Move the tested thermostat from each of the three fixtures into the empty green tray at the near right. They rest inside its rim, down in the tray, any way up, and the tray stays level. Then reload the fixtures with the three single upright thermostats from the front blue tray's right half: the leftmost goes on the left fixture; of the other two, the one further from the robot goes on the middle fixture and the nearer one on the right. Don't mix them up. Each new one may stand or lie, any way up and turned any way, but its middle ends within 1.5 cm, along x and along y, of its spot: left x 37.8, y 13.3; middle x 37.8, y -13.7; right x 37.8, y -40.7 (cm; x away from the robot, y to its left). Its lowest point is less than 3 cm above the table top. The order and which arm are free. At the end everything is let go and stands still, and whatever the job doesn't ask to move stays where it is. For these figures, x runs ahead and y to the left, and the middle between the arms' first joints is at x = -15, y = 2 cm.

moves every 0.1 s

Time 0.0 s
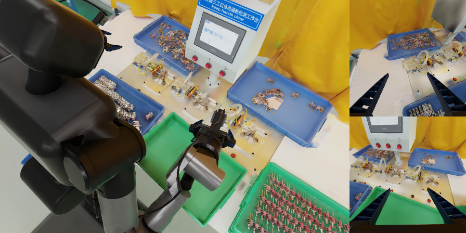C560 R538691349530558576593502463101e473677258 L429690463564558550560503420101e363683380

R504503501499500500460 L505503498499500501460
R509505501498501501460 L511506497499500502460
R520512503497501501460 L525512492497502503460e498496511
R528517505496501501460e531495501 L535518488495502505460e500494517
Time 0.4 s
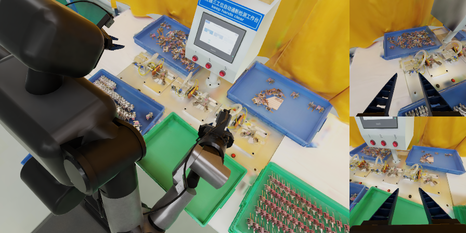C560 R544695350530561574592502461046e478677260 L435694462562562548560502420047e364682382

R537522507494502502468e540493505 L543524486495503508467
R544526507492502503484 L550526483494504508483
R546526509492502503500 L553526482494504508495e528494524
R546526509492502503500 L553526483494503508500e527490527
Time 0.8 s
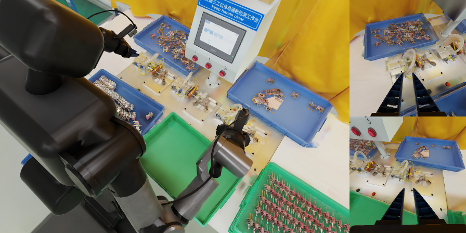C560 R562706352530570565591501458022e494674266 L455706456555573539557501418022e374680390

R546526509493503503500 L551526484495504509500
R546525508493503503500 L552525483494504509500
R539520508494502502500e533487523 L547522484495503507500
R533516507495502502500e527487521 L540518487496502506500e530483519
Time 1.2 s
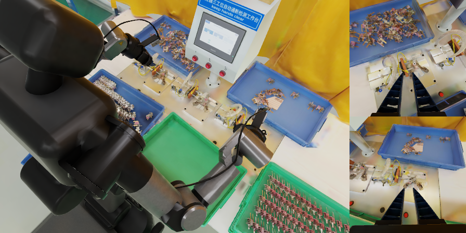C560 R579717355529577557589500454022e507671276 L475717450548582531554500416022e389677397

R522511505496501501500 L527512491497502504500e516483520
R514506504 L515506497499502503500
R507502502 L507503499
R502501501 L504500499
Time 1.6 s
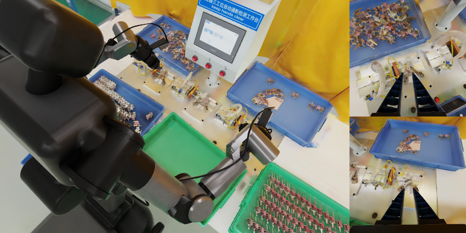C560 R584719356529579554588499453022e511669280 L480719448545585528553500415022e394673401

hold
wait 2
R503505505 L506505502
R505511510 L510510505
R507519514 L514518507
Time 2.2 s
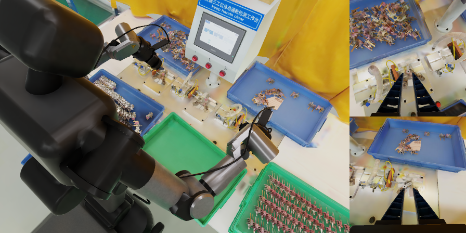C560 R586723359529579554589499453022e512669283 L483722450546585528553499415022e396672401

R509524516 L516523509e512490507
R506520512 L511519506e507491508
R502513507 L503512506
R501506503 L501506502
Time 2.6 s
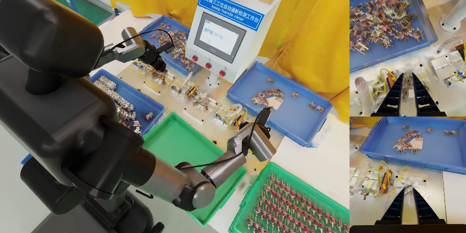C560 R588730363529579555589499453022e513669289 L487729452545585528553500415022e399669403

R500502501 L501502500
hold
hold
hold
hold
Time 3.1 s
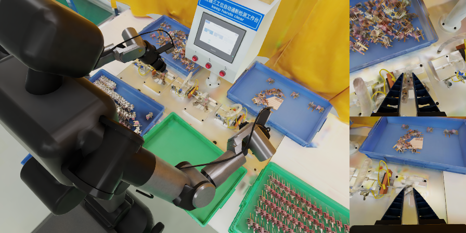C560 R588730363529579554589499453022e513669289 L487729452545585528553500415022e400669403

R500501500500500501478 L500500500500500500478
R500500500500500501478 L500500500500500500478
R500500500500500500492 L500500500500500500491
R500500500500500500494
